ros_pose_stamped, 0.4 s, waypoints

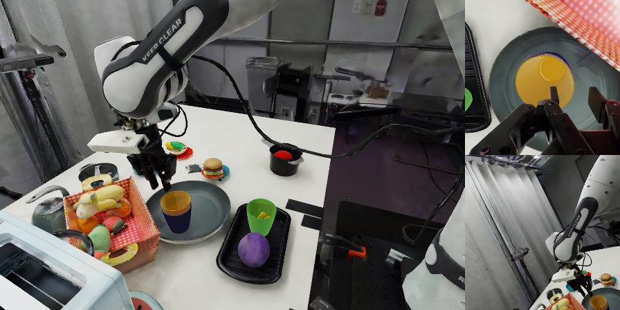R 628 -20 143, -17 0 -99, 99 -1 -17, 38. Camera 250 404 563, 33 -79 -52, -92 -39 0
pose: {position: {x: 0.6278, y: -0.0202, z: 0.1428}, orientation: {x: -0.707, y: -0.702, z: 0.060, w: 0.061}}
gripper: {position: 0.0378}

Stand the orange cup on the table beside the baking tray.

pose: {position: {x: 0.6298, y: -0.0220, z: 0.1150}, orientation: {x: -0.707, y: -0.702, z: 0.058, w: 0.061}}
gripper: {position: 0.0376}
